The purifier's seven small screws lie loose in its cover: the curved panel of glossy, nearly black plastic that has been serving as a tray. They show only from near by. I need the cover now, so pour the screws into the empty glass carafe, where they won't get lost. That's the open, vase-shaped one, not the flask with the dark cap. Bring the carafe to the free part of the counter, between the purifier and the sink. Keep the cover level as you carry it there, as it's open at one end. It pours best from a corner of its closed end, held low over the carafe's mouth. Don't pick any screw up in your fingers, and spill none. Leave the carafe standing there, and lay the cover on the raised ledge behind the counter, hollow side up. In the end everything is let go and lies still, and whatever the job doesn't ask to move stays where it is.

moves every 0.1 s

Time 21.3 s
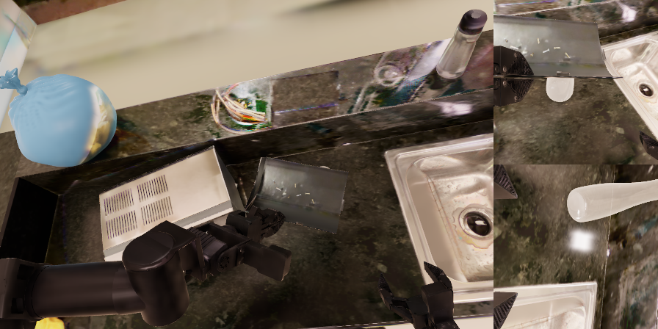C561 R551737280484560579598498521103e574663151 L484687300543580543474556422002e381614249

L559504476500507500498e548494550
L552502480499506498498
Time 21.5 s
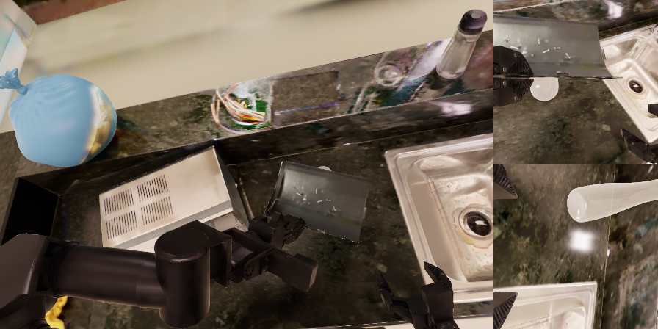C561 R551737280484560579598498521103e574663151 L495688296545579541471556423002e390613258

L551502480498506494498
L534503487495503491498
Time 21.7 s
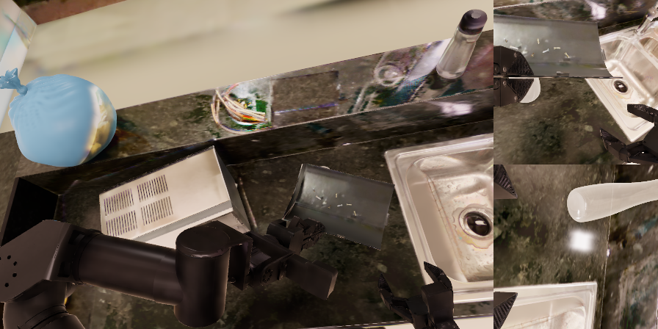C561 R551737280484560579598498521103e574663151 L504688293551578538471557423002e394615263

L522503491493501489498
L508501499493499489498
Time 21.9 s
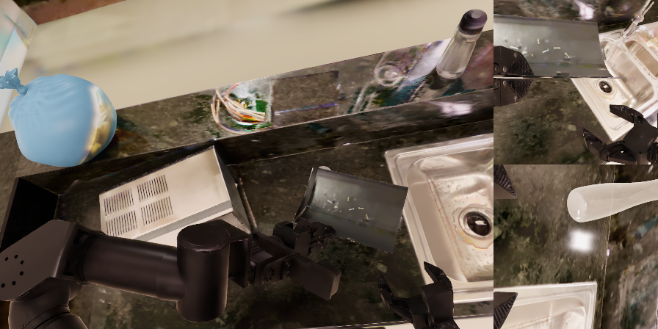C561 R551737280484560579598498521103e574663151 L509687291557574534475555421002e393619262

L504501500493499489498
L499501502493498490498
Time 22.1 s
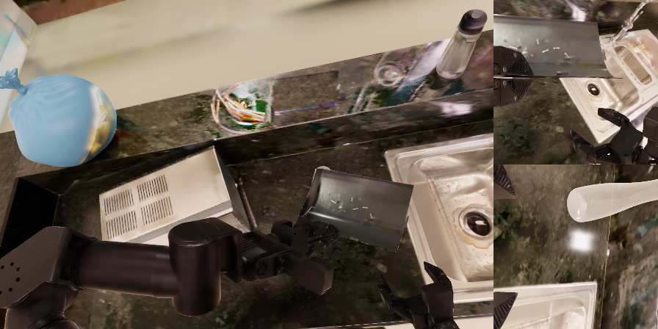C561 R551737280484560579598498521103e574663151 L510687291562572532478555419002e390621260

L497501502493498491498
L495500504494498492498
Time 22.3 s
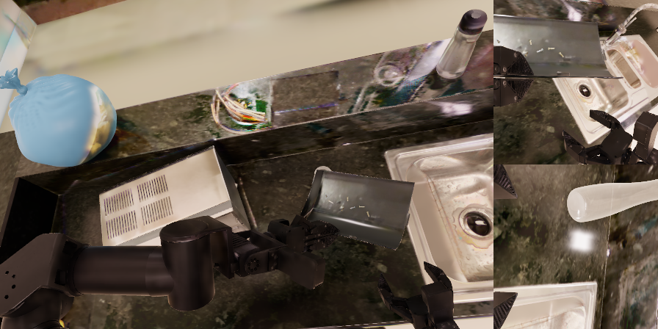C561 R551737280484560579598498521103e574663151 L510686291568567528483552416002e386624256

L494499504494499492498
L495499504494499493498
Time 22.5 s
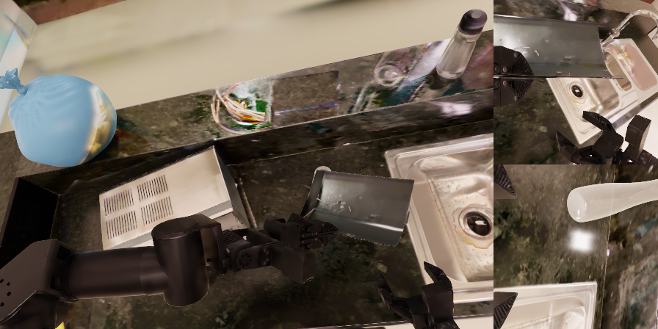C561 R551737280484560579598498521103e574663151 L509685291572564526486550414002e383625252

L494501505495498494498
L496502503497499497498
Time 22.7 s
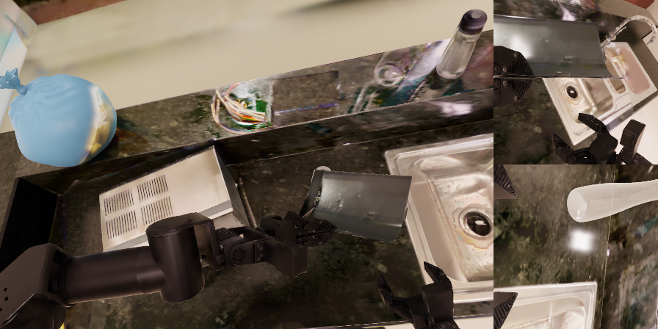C561 R551737280484560579598498521103e574663151 L509684292574562525489548413002e381626251

L497503501
hold
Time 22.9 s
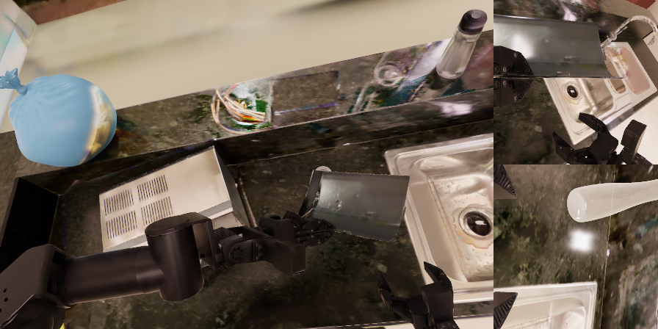C561 R551737280484560579598498521103e574663151 L508685292574562524489547413002e381627250

hold
hold
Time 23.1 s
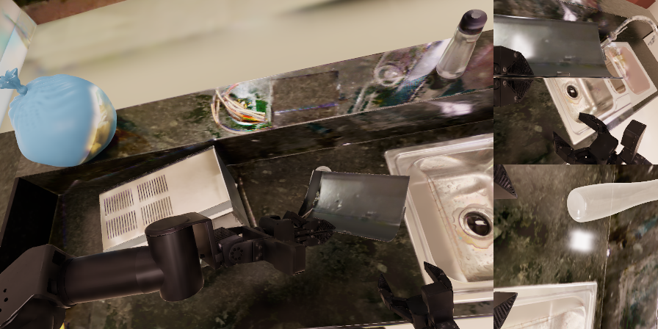C561 R551737280484560579598498521103e574663151 L508685292574562524489547412002e381627250

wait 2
L500501501496499500498
L500500503493498501498
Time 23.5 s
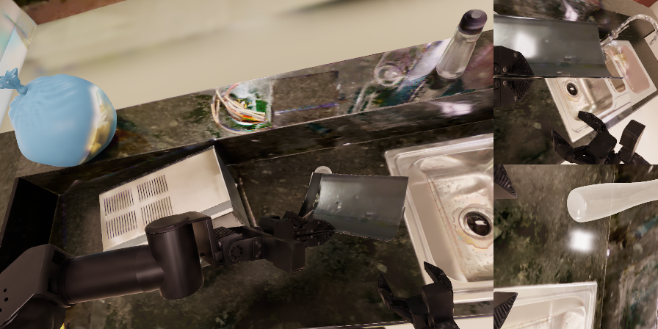C561 R551737280484560579598498521103e574663151 L508685292574563522490543410002e381627250

L501495506492499502498
L502490507492500502498
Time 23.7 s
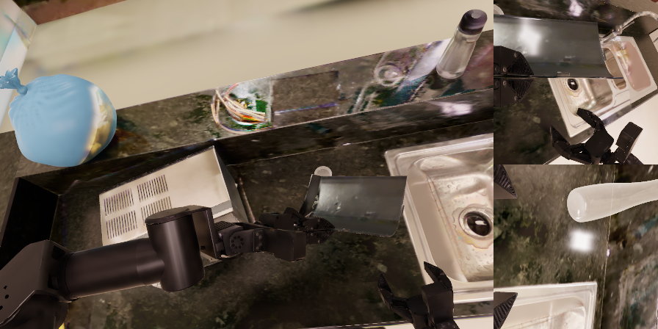C561 R551737280484560579598498521103e574663151 L508685292573565519490538408002e382626252

L502488510492500501498
L503488510492499501498
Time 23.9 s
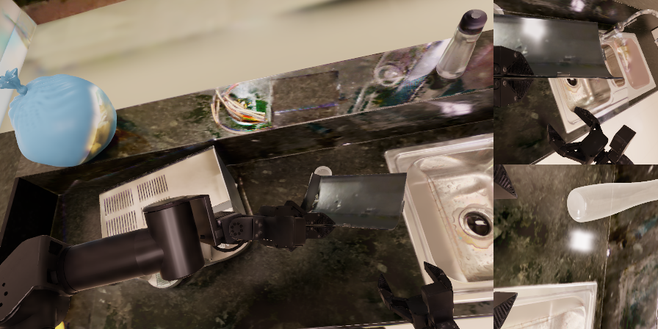C561 R551737280484560579598498521103e574663151 L508682294573567514490530405002e384624254

L503489509493499502498
L503491507494500503498
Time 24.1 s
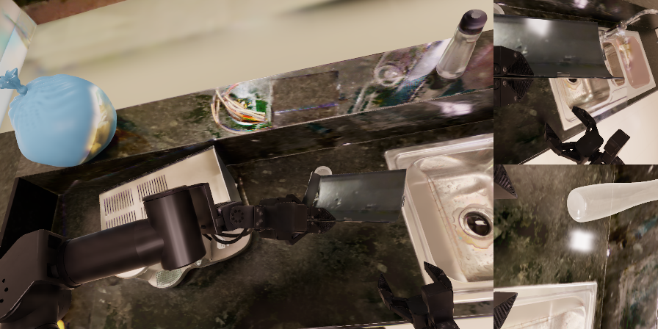C561 R551737280484560579598498521103e574663151 L509680296572569510490525404002e386623256

L503491507494500503498
L503491507494500503498
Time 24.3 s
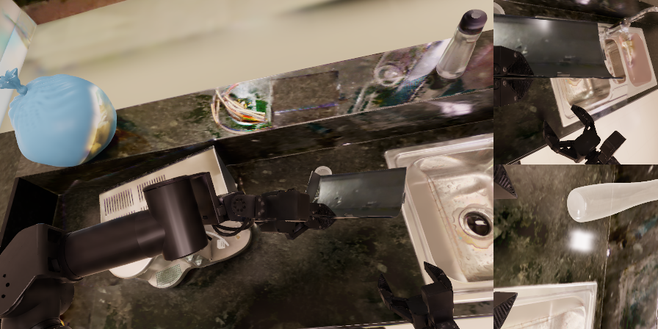C561 R551737280484560579598498521103e574663151 L509679297571571507490520402002e388621258

L503492507494500503498
L503492508494500503498
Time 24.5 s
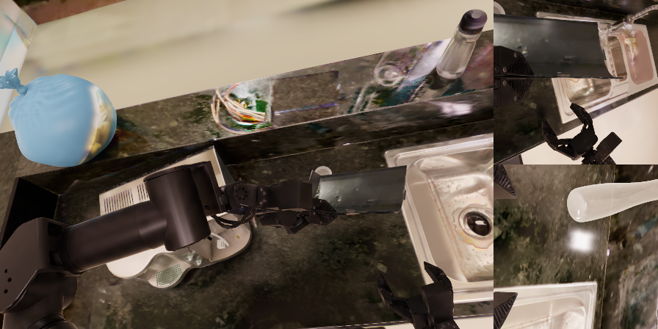C561 R551737280484560579598498521103e574663151 L510677298569572503489515402002e390619260

L504492508494500503498
L504492508494500504498
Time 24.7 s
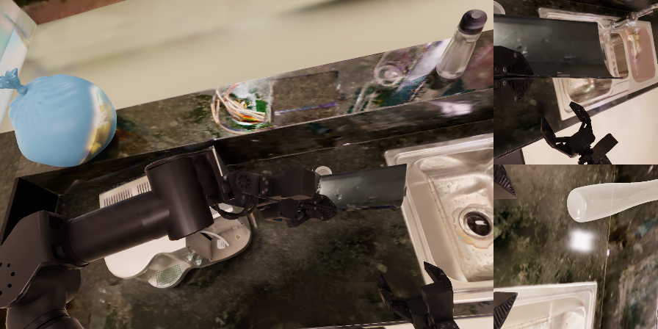C561 R551737280484560579598498521103e574663151 L510676300568574500489509401002e393618262

L504491508493501504498
L504491508493500503498
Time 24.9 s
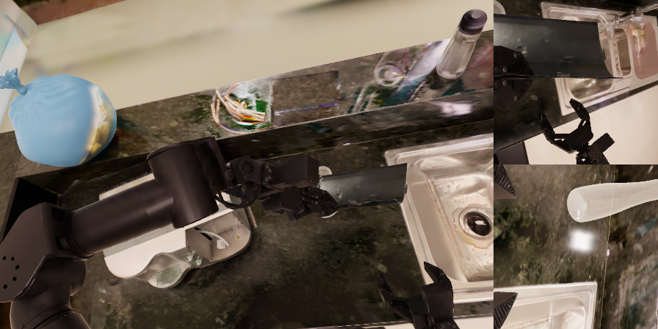C561 R551737280484560579598498521103e574663151 L511674301566575495489503401002e396616264

L504492508494500503498
L504492508494500503498
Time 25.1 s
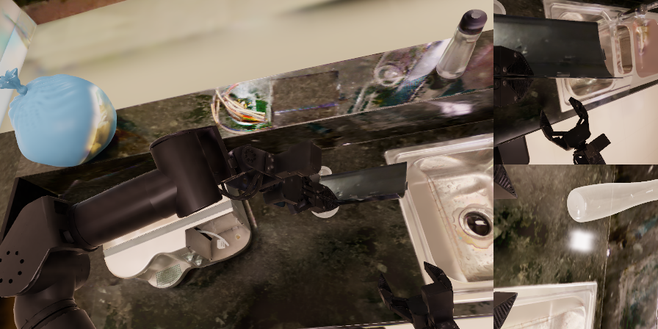C561 R551737280484560579598498521103e574663151 L511673302564576491489498401002e399614266

L503495505497500502498
L502498502
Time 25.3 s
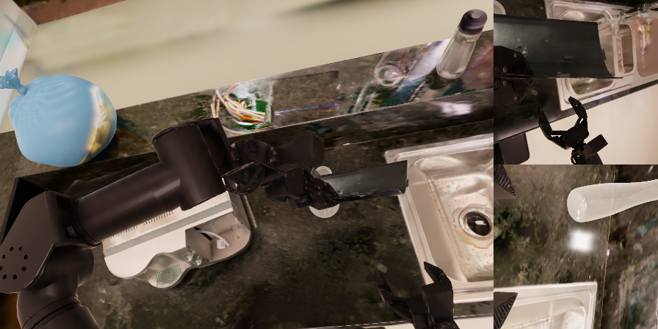C561 R551737280484560579598498521103e574663151 L512672303564576490489497401002e400613267

hold
hold
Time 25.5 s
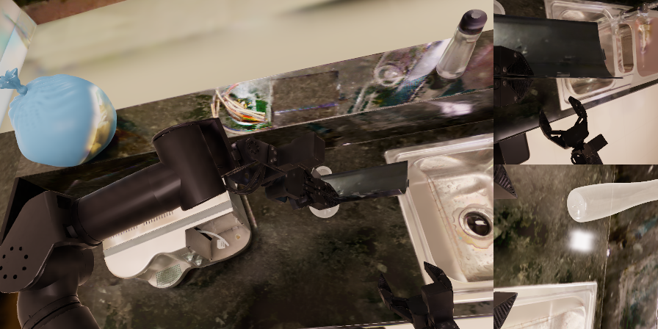C561 R551737280484560579598498521103e574663151 L512672303564576490489497401002e400613267

hold
hold
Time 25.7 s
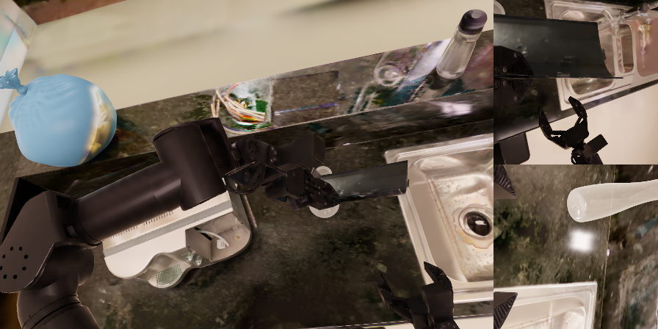C561 R551737280484560579598498521103e574663151 L512672303564577490489497401002e401613267

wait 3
L499496504502499501498
L499493507505498503498
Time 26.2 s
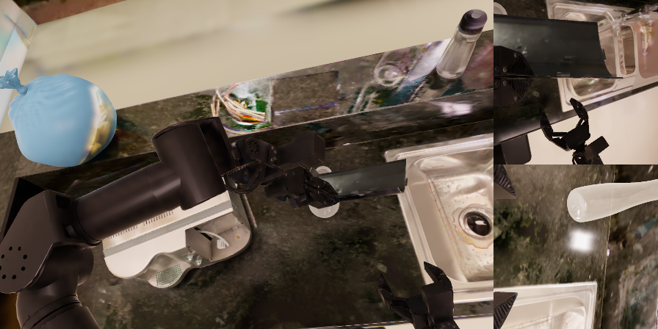C561 R551737280484560579598498521103e574663151 L511672305562578492490498401002e401612267

L498494520510496505498
L498496530513495506498
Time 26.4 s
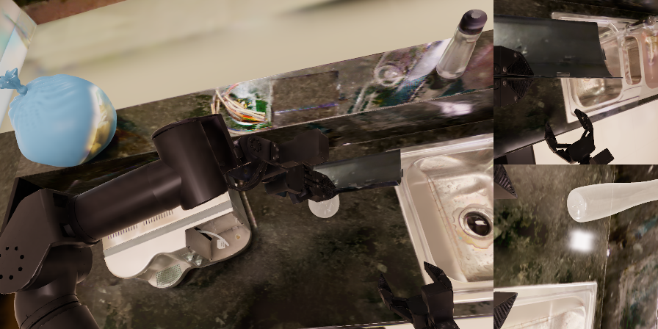C561 R551737280484560579598498521103e574663151 L510671310559581501493506400002e402610267

L495507544513495506498
L493518552512496506498
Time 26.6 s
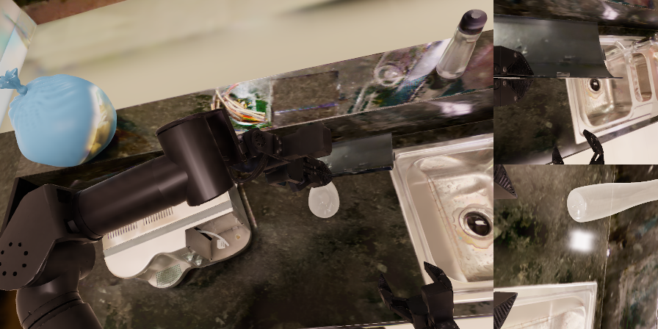C561 R551737280484560579598498521103e574663151 L509671317556582509495514401002e404609268

L491524554510495506498
L493525553510495506498
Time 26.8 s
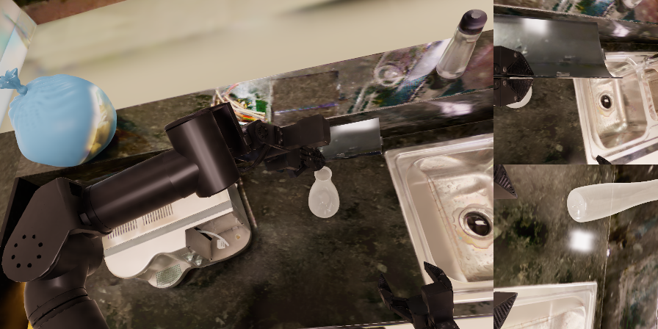C561 R551737280484560579598498521103e574663151 L506677332550584520499524403002e408610270

L493526554511495506498
L493526553510495506498
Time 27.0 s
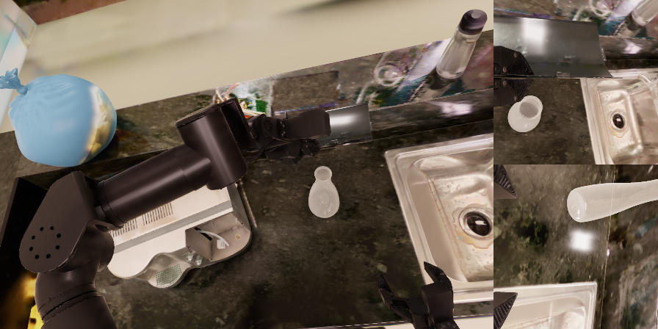C561 R551737280484560579598498521103e574663151 L505680341546584527500530405002e411611272

L493527552510495506498
L493526553511495506498
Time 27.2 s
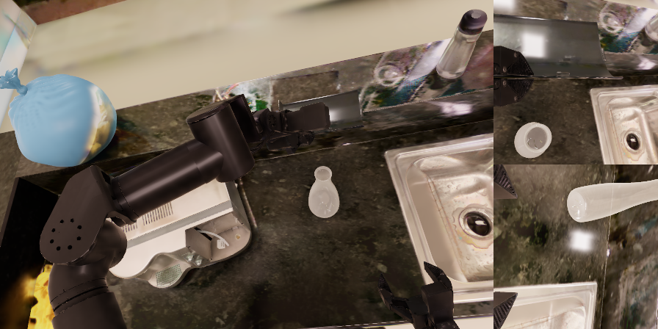C561 R551737280484560579598498521103e574663151 L502685353541584536503538407002e415614274

L493527553510495506498
L493527553510495506498
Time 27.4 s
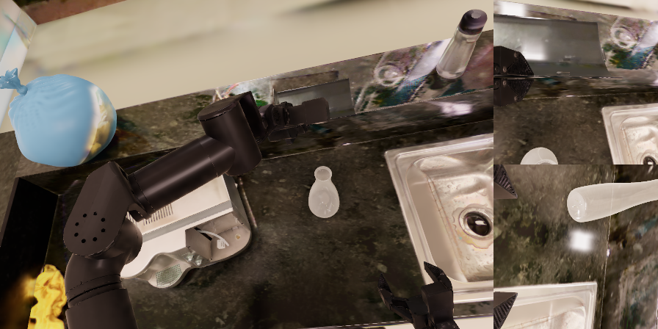C561 R551737280484560579598498521103e574663151 L499690367534582546504547412002e422618277

L493528552510495506498
L494528552510495506498
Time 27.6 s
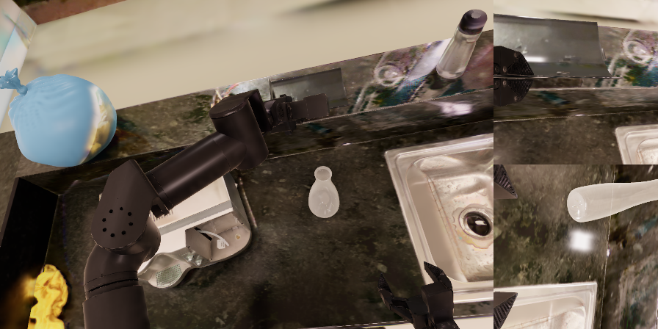C561 R551737280484560579598498521103e574663151 L497695379529579554505555416002e429622278

L495532543508496505498
L497536532505498504498
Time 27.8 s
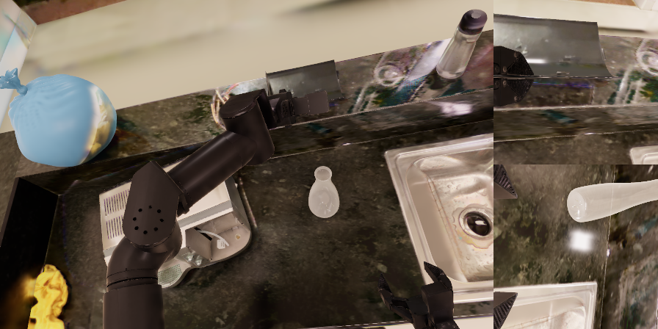C561 R551737280484560579598498521103e574663151 L495700388525577559504560420002e437627279

L498533518
L499529507
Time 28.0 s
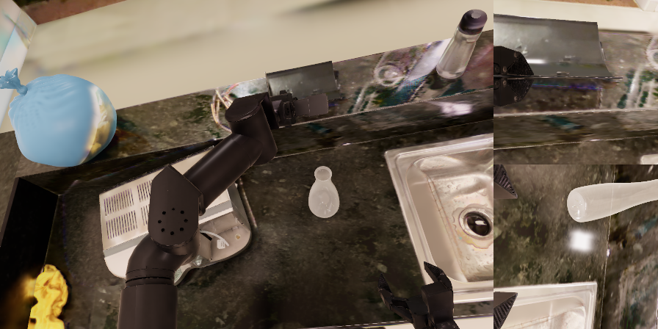C561 R551737280484560579598498521103e574663151 L495705392523577560503561421002e443632279

L501521501
L503519497498499498498
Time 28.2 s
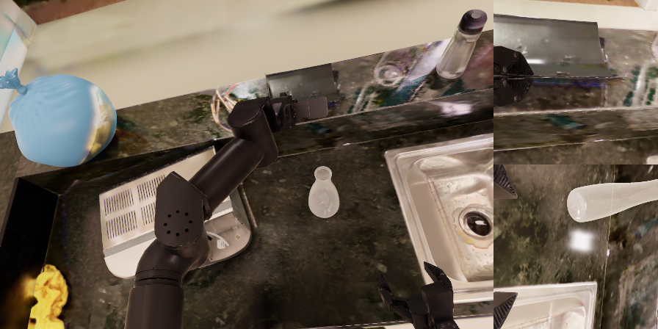C561 R551737280484560579598498521103e574663151 L494709392523577560503561421002e444637278

L503511497
L502507497
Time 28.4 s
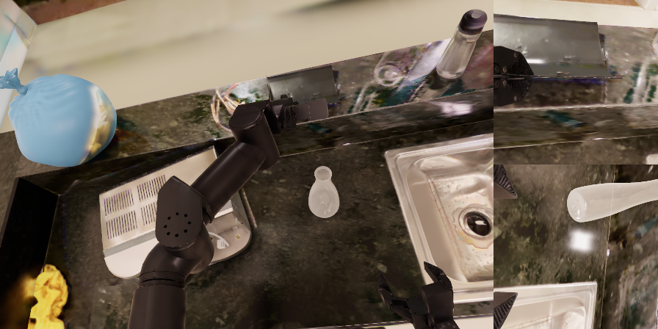C561 R551737280484560579598498521103e574663151 L495710392523577560504561421002e445639278

L502503498
L501502499
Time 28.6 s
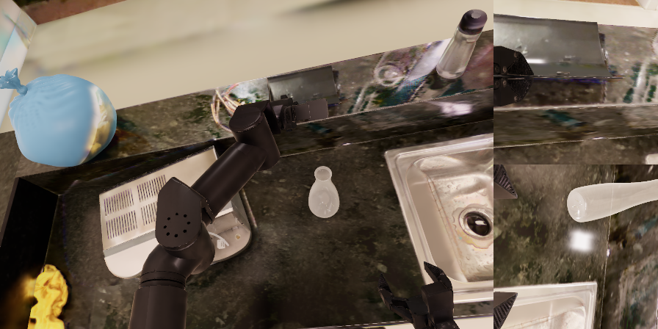C561 R551737280484560579598498521103e574663151 L495710392523577560504560420002e445640277

L501502499
L501502499
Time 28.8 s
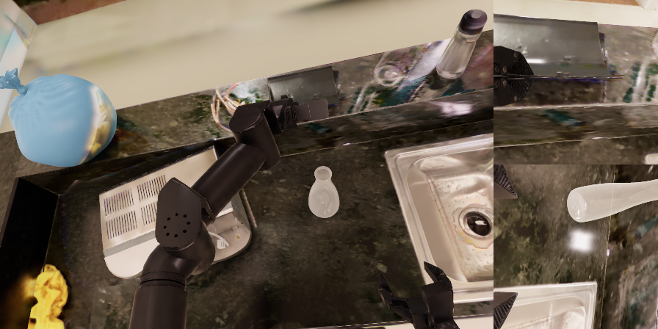C561 R551737280484560579598498521103e574663151 L495711391523577559504560420002e445640277

hold
hold
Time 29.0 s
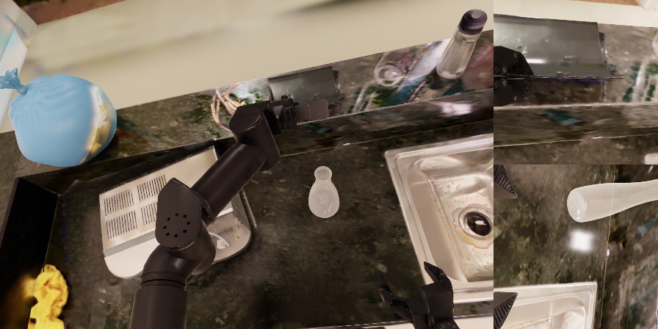C561 R551737280484560579598498521103e574663151 L495711391523577559504560420002e445640277

hold
hold
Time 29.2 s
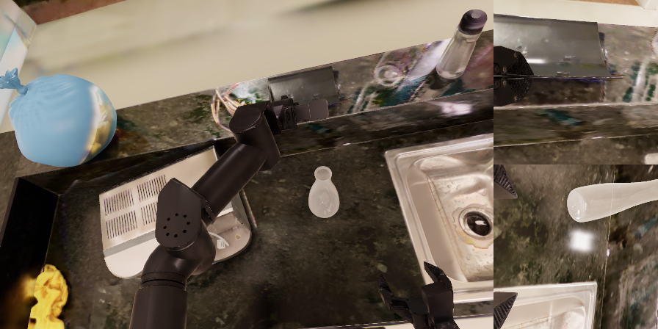C561 R551737280484560579598498521103e574663151 L495711391523577559504560420002e445640277

L500500500500500500520
L500500500500500500520
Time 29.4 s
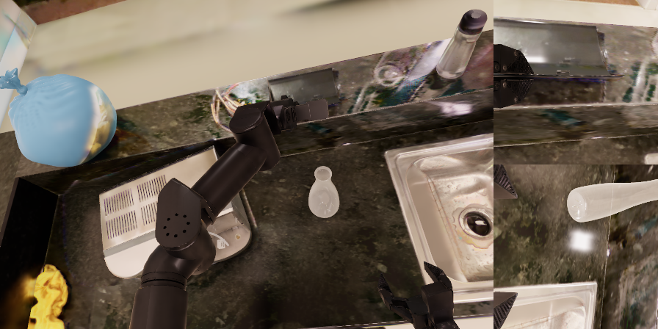C561 R551737280484560579598498521103e574663151 L495711391523577559504560420010e445640277

L500500500500500500516
L500501500500500500506
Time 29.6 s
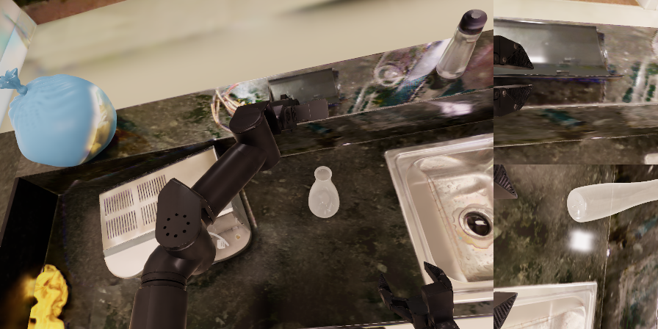C561 R551737280484560579598498521103e574663151 L495711391523577559504560420020e445640277

hold
hold
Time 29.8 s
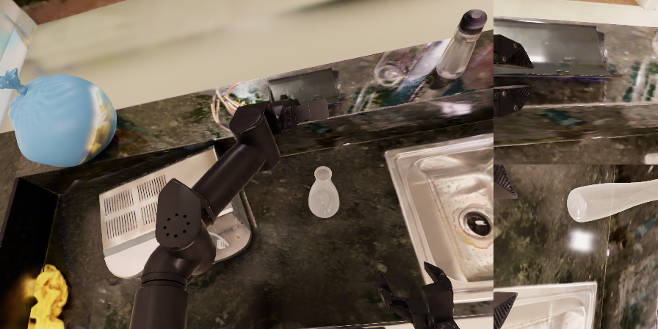C561 R551737280484560579598498521103e574663151 L495711391523577559504560420021e445640277

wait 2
L500495497500500500507
L500491493500500500507
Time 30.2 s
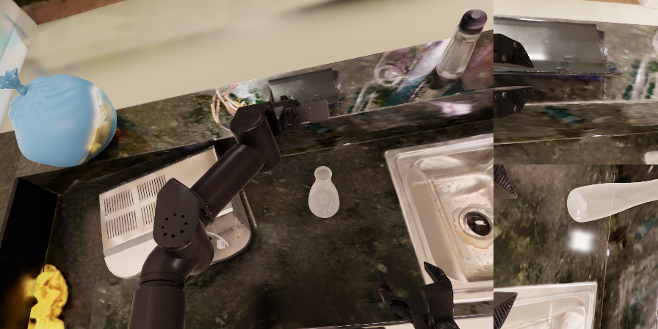C561 R551737280484560579598498521103e574663151 L495711390523577559504560420024e443640277

L501477486500500500523
L500468480500500500520
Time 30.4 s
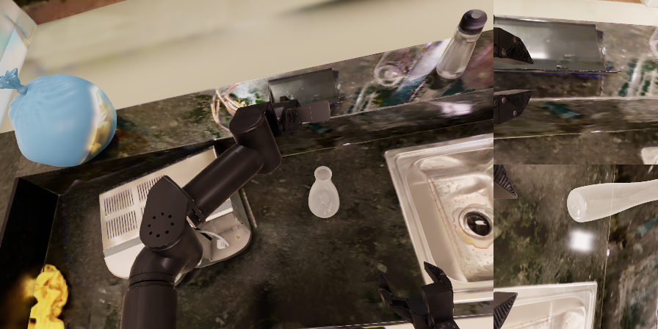C561 R551737280484560579598498521103e574663151 L495708387522578558505559419032e439638278

L502462478501501499532
L500462478502501499523
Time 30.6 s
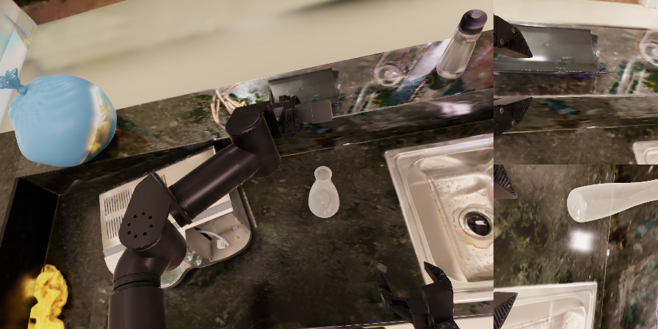C561 R551737280484560579598498521103e574663151 L496700381523578558505559419054e431634278

L500471485502501500520
L500481491501500500511
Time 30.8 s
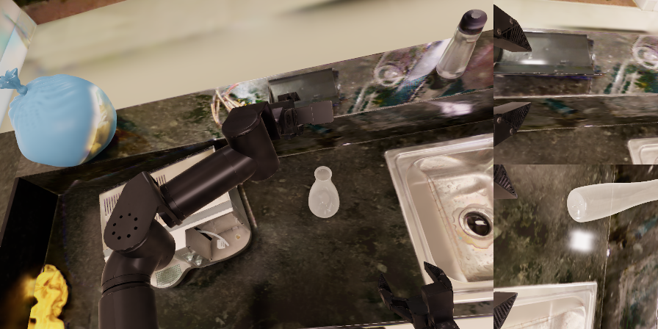C561 R551737280484560579598498521103e574663151 L496695378523577559505560420065e427632278

L499491496500500500506
L500495499
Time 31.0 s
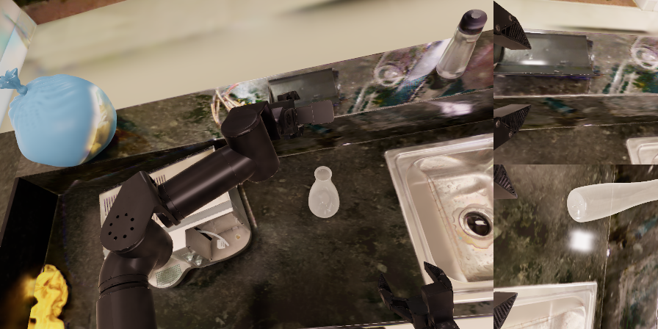C561 R551737280484560579598498521103e574663151 L496694378523577559505560420069e427631278

L499498501
hold
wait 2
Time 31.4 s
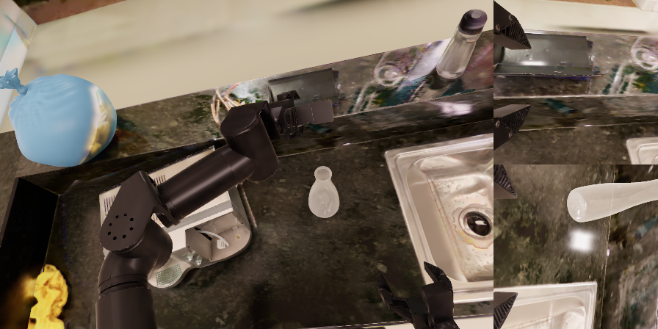C561 R551737280484560579598498521103e574663151 L496693378524577559504560420069e427631278

hold
hold
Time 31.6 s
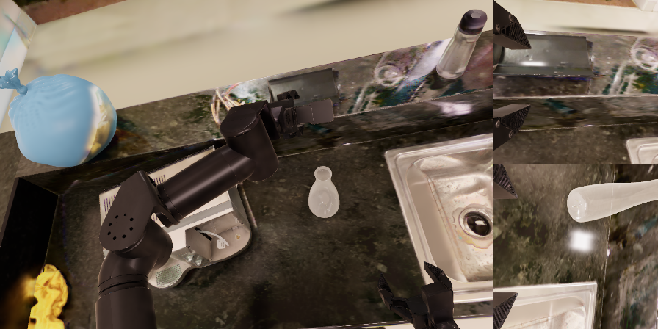C561 R551737280484560579598498521103e574663151 L496693378524577559504560420069e427631278

hold
hold
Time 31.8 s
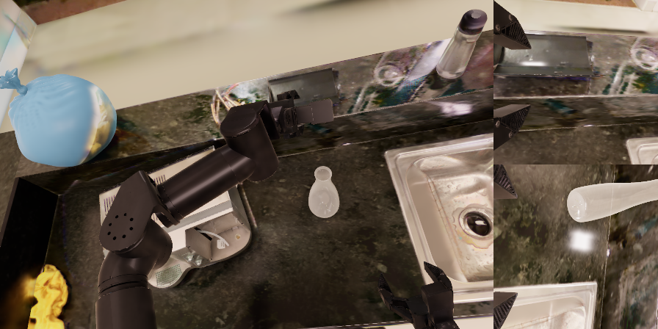C561 R551737280484560579598498521103e574663151 L496693378524577559504560420069e427631278

hold
hold
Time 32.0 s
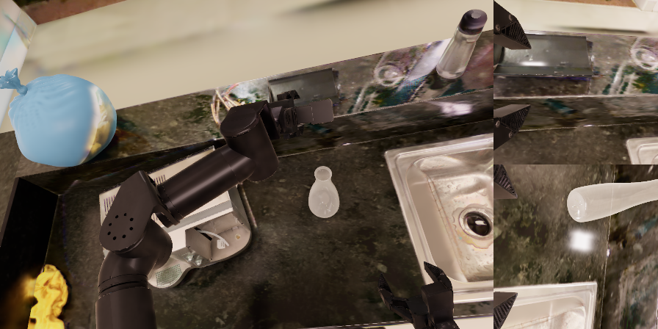C561 R551737280484560579598498521103e574663151 L496693378524577559504560420069e427631278

hold
hold
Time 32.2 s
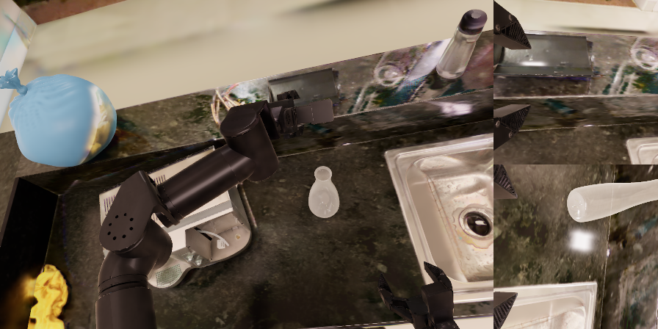C561 R551737280484560579598498521103e574663151 L496693378524577559504560420069e427631278

hold
hold
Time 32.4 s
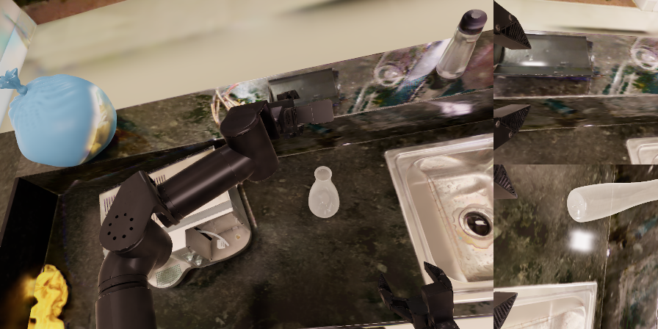C561 R551737280484560579598498521103e574663151 L496693378523577559504560420069e427631278

hold
hold
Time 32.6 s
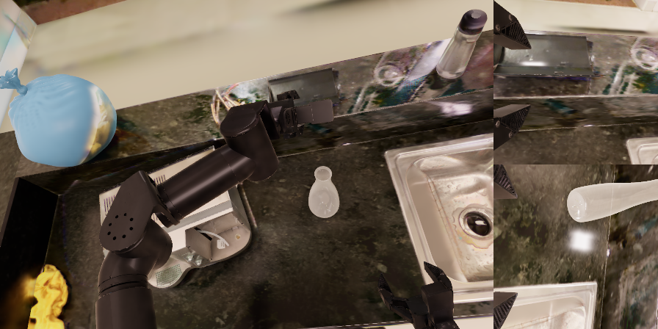C561 R551737280484560579598498521103e574663151 L496693378523577559504560420069e427631278

done
